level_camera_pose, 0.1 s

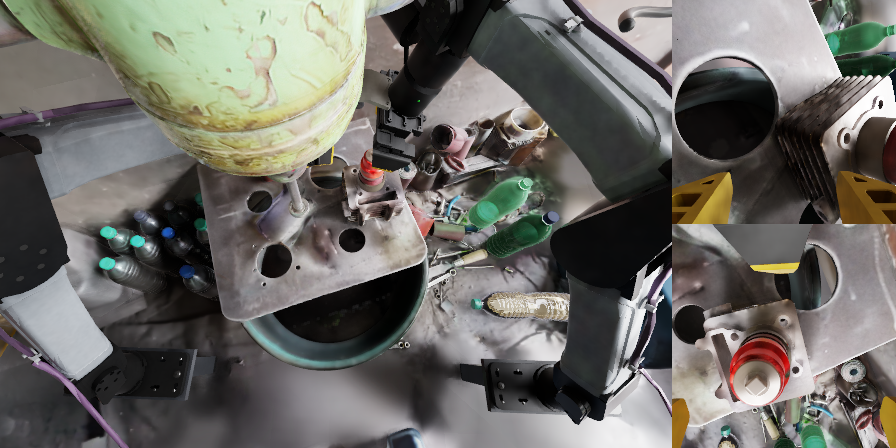R 66 400 329, -31 95 9, 10 -6 99, 93. L -45 500 351, 63 76 17, 77 -58 -26, 51. Camera 590, -2 92 39, 100 2 0
R516600332469595509510494599093 L489625338563576517577442474051

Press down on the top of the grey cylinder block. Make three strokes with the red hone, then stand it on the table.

R516600330469595503507499600093 L491624339565574517575440473050
